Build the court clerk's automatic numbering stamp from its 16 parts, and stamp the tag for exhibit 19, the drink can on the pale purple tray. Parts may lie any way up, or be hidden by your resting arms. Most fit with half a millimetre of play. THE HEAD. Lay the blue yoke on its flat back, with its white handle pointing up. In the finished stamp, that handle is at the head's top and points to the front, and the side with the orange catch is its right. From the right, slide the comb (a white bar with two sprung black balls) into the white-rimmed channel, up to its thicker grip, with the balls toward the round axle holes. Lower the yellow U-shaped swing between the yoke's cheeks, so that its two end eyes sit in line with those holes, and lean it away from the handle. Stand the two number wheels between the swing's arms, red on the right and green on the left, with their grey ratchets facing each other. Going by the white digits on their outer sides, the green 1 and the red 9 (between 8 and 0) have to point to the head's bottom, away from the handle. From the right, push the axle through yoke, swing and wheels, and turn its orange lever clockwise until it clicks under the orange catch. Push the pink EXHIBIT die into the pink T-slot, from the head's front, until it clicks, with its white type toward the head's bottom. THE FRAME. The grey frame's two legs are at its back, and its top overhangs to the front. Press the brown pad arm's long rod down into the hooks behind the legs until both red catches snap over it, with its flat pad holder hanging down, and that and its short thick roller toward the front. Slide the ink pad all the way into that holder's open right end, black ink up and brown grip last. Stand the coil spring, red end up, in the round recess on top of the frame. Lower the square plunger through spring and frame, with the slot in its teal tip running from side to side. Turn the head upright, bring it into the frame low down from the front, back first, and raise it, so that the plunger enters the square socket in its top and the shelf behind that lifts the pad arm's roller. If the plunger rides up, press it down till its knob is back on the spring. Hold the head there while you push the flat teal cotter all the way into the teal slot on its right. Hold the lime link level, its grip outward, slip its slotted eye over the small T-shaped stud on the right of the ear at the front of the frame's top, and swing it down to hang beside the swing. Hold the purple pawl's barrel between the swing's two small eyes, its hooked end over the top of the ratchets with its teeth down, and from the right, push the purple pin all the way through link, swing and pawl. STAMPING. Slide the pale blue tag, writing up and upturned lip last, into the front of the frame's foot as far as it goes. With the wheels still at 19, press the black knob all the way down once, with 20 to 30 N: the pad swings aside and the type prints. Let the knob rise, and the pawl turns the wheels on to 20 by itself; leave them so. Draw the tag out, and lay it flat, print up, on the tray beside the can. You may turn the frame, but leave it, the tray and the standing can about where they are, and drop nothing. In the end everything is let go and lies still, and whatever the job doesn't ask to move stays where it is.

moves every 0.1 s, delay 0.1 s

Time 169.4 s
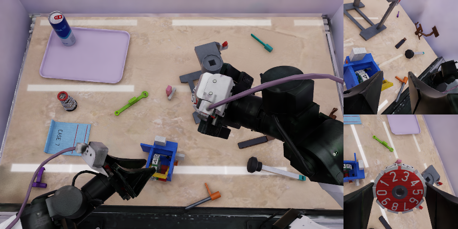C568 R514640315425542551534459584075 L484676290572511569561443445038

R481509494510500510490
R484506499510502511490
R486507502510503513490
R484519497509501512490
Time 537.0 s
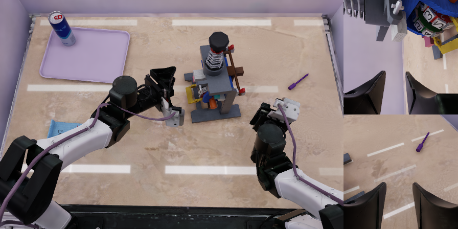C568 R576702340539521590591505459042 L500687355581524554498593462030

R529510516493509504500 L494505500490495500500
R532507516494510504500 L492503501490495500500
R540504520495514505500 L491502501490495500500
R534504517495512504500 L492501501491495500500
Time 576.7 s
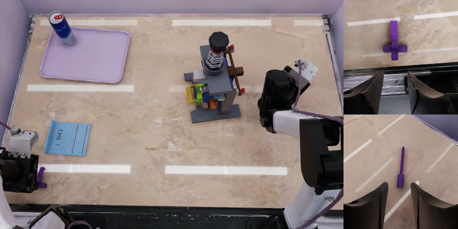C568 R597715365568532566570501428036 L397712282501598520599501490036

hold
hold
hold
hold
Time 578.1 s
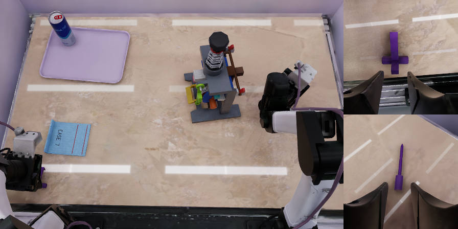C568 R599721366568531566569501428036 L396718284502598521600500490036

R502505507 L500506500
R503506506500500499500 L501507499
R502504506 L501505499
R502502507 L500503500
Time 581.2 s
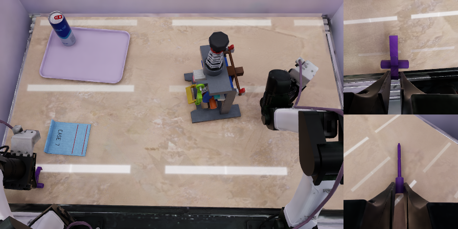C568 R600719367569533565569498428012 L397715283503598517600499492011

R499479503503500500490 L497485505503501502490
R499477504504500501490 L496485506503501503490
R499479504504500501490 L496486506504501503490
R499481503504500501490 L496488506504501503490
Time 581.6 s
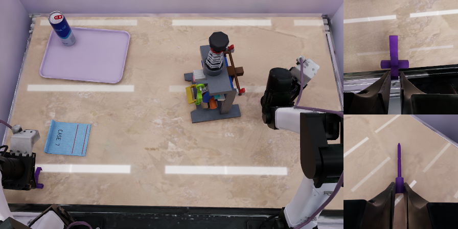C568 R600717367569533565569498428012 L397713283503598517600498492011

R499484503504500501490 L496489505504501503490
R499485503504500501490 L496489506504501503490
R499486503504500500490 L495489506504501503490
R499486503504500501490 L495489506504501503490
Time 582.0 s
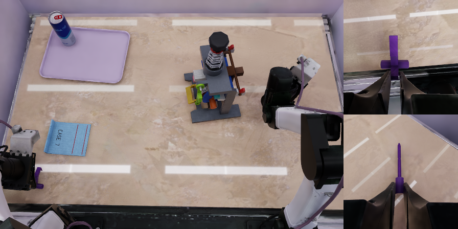C568 R600716367569533565569498428012 L397713283503599517600498492011

R499487503503500501490 L495490506504501503490
R499490502 L498494504
R499495501 L500498502
hold
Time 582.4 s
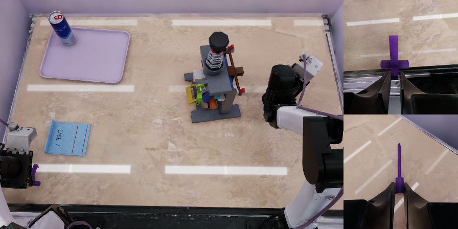C568 R600712368569531566569501428012 L396710284501598520600501492011

R500504499
R500503500
R500503500
R500502500
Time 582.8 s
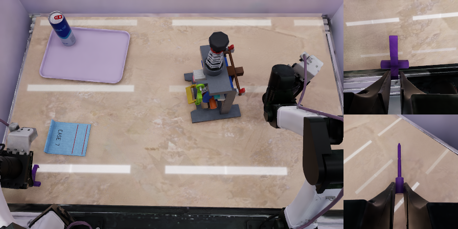C568 R600713368568531566569501428012 L396710284501598520600501491012

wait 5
R500490498503503499490 L510502507503502497490
R500478496506506499490 L520503515506504494490
R500467495509510499490 L529504521509507492490
R500457493511512499490 L534505524511506490490
R499447494513513498490 L537504523511506490490
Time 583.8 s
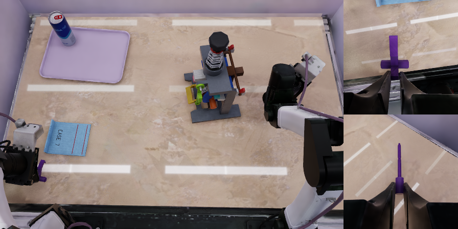C568 R601708367572528563565504424012 L402710289508596526598497482012

R499445492513513498490 L541505521510506489490
R502446491512514497490 L543504520509507488490
R502463491508511498490 L531504513506504490490
R501464490508511498490 L530504513506504490490
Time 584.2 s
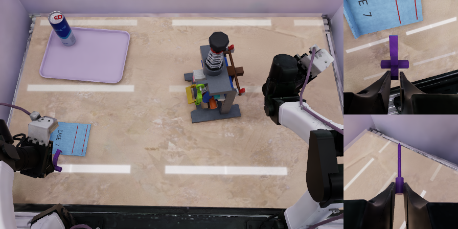C568 R601692367579518558557514419012 L413709296519592534595491470012

R500463490508511498490 L531504514506504490490
R499455490510511497490 L538504517507507489490
R499459492509509498490 L532504513506505491490
R494462484507506497490 L533504515506505490490
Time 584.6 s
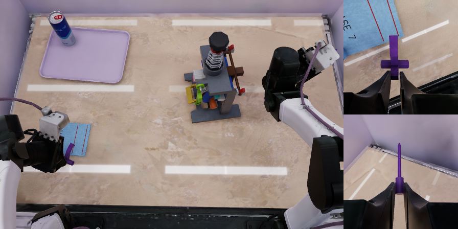C568 R601681366584512553550521416013 L421709300529588537591486462012

R489466477504504496490 L536505517506506489490
R485470475502502495490 L538506518506507488490
R476480470498496494490 L540506520506508488490
R471493467494491494490 L540505521507507488490
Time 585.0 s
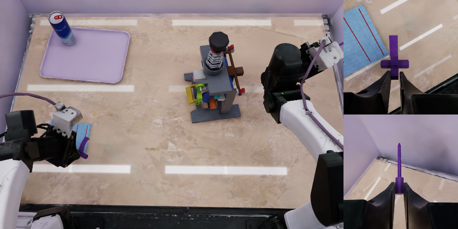C568 R597669362585506552549527417012 L431708305539583539586482452012

R467503467492487494490 L540503521508508488490
R471507471491487494490 L542502522509509487490
R477511474490489494490 L543502524509509487490
R483515480489491494490 L539502522508509488490
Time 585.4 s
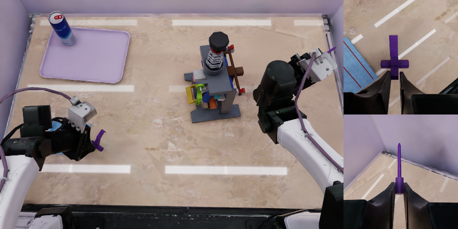C568 R589668353579505561559522422013 L443708312551576540578479441012

R481520479487490494490 L536499523509508489490
R479523476486489493490 L532494524510507489490
R473524469484486492490 L530492523510506490490
R469524465484484492490 L528491522510506491490
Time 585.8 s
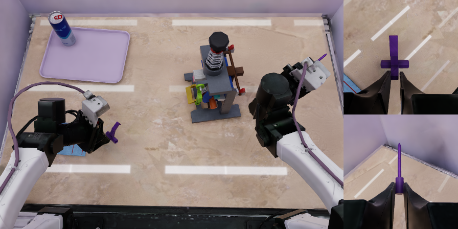C568 R583670347573507568566516427013 L452707318561568541570478432012

R471522467485485492490 L524490520509505492490
R472522465486486492490 L530490523510507490490
R474525463486487492490 L537490526512510489490
R476525465487489492490 L539490527512510489490
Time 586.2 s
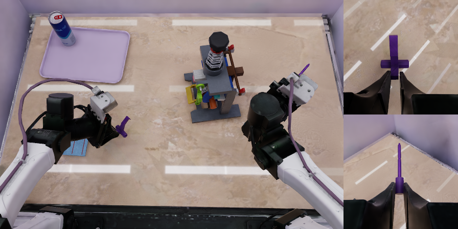C568 R573672338562511578578508438013 L460707322568562540563478426012

R476525464487489492490 L542487530514511488490
R476525463487488491490 L543483533516511487490
R479526465487489491490 L540481532516511487490
R477522465488488491490 L541481531516511487490
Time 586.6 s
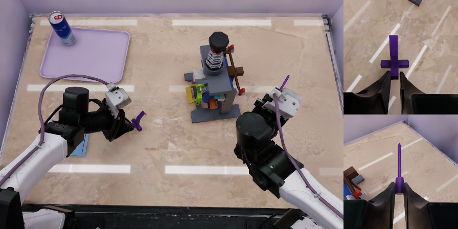C568 R562674329548515586587502451013 L471708328577553536552480417012

R476517467489488492490 L542480530516512486490
R475514469490488492490 L541481529515512487490
R475512469491488492490 L542482528515512487490
R476513468491488491490 L542481527515512487490
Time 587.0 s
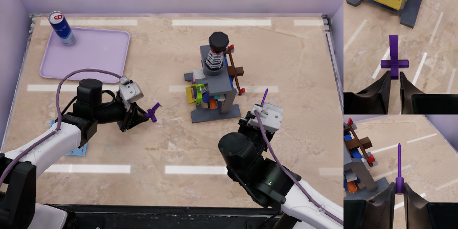C568 R552677321534521591594495466013 L482707335585543531541484410012

R478516468491489490490 L541481526515512487490
R482517472491490491490 L542481526515512487490
R485517476492492491490 L543481527515512486490
R491515482494494492490 L538482523513511488490
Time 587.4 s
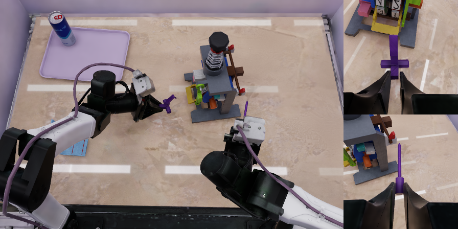C568 R543680312522527594597490480013 L493706343592531525529491405012

R488515482494493493490 L538484524513511489490
R485515483494492494490 L538485525513510489490
R485514484494492495490 L535486524512509490490
R481523486495489495490 L524489515508506492490
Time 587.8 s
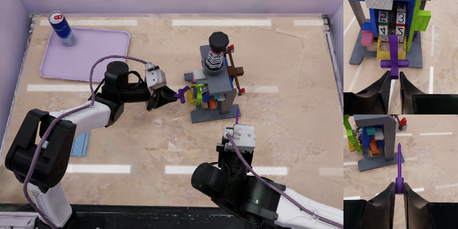C568 R538683308515532594598487489013 L504705351596521518519499402012

R479532488497487496490 L512489505505504495490
R474541488498485495490 L505488501504502496490
R479537490498487494490 L504489501503501497490
R480536501501489498490 L504490502503500497490
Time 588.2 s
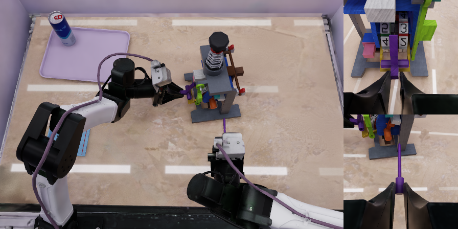C568 R531691304504535594599486501013 L506705351597519516516500401012

R483537511503490501490 L504491502503500497490
R485542516505490502490 L503491502502500497490
R482539520506490504490 L503494501
R478528519508490507490 L502497500
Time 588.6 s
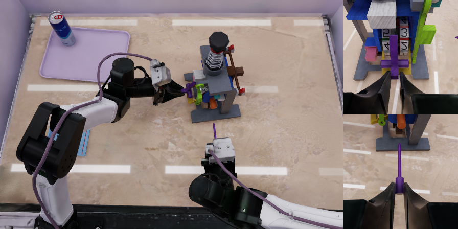C568 R528704307497534594599487508013 L507703352597516516516502401012

R477519518508491509490
R480513515508492509490
R484506512507493508490
R489501511506496506490
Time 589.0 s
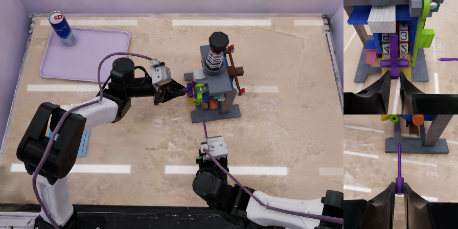C568 R523711312488529595599493514013 L508702352598515516516502401012

R493497510504498503490
R497497510503499501490
R499499509
R498499509
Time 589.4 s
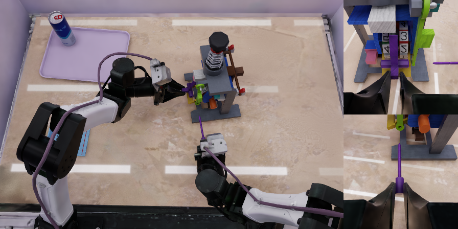C568 R521710315486525596599497515013 L508702352598515516516502401012

R497499509501500499490
R496499509
R497501506
R498502503
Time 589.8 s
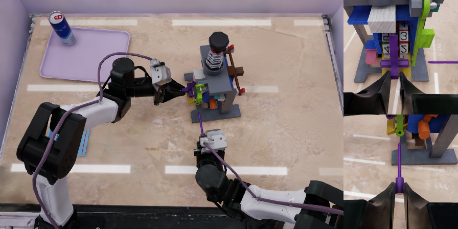C568 R521709318487525596599499514013 L508702352598515516516502401012

R499503501
R500502501
R500502501
R500502501
R500502501
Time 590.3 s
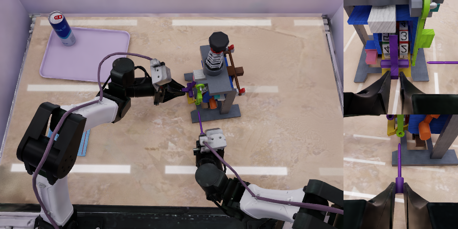C568 R520709318487525596599498514013 L508702352598515516516502401012

R500502501
hold
hold
hold
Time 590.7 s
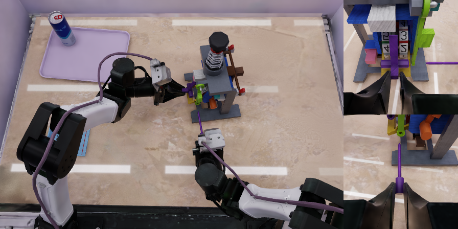C568 R520710318486524596599496515013 L507702352598515516516502401012

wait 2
L499502502500499501490
L498504502499498502490
L499509503499497505490
L500513503499497506490
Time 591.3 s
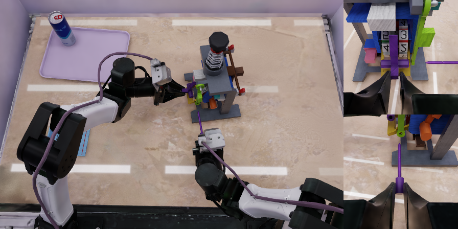C568 R520710318486524596599496515013 L507703352597517516516500401012

L501512504500497506490
L503511502500498505490
L505511501500498505490
L506508501501499504490
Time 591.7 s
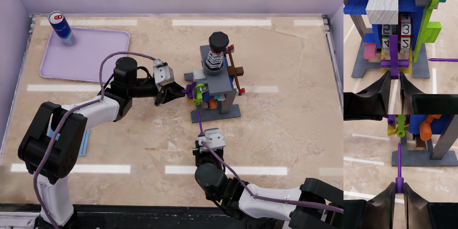C568 R520710318486524596599496515013 L508706352596521517517500402012

L506505502501499503490
L505500501502501501490
L504496500503501499490
L503497499
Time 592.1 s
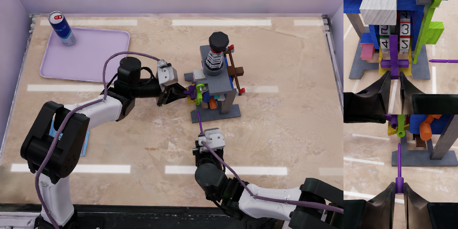C568 R520710318486524596599496515013 L509707352596523516517500401012

L502497499
L502497499
L502497499
L502497499
L502497499
L502497499
L501498499
hold
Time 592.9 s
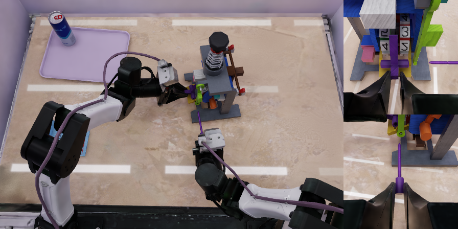C568 R520710318486524596599496515013 L510706352596522516516502401012

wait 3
L499501499
L499501499
hold
L499501499
L499501499
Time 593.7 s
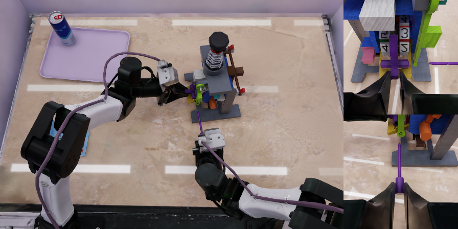C568 R520710318486524596599496515013 L510705352596521516516503401012

L499504500498499502490
L498506500498498503490
L498510501498498505490
L499513501497498507490
L499512501497498506490
L501510502497499506490
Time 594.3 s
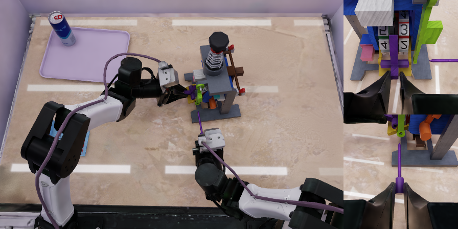C568 R520710318486524596599496515013 L510707352596523516516505401012

L502511502495499507490
L503511503494499508490
L504511503494499507490
L504508502495499505490
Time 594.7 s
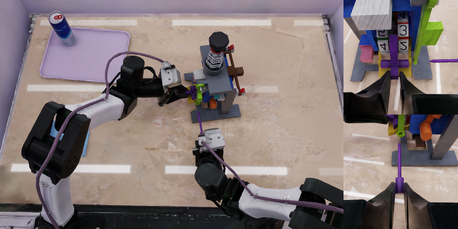C568 R520710318486524596599496515013 L511707352595526515514505401012

L504504501496500502490
L503504501497500501490
L503504501497500501490
L503504501497500501490
L503504501497500501490
L503504501497500501490
L503504501497500501490
L503504501497500501490
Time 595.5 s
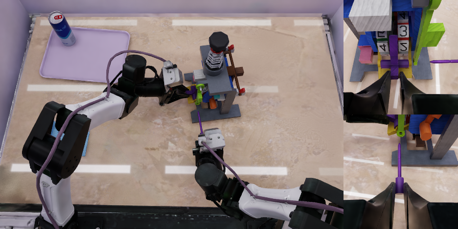C568 R520710318487524596599496515013 L511708352595527515514504401012

L502501501
hold
hold
hold
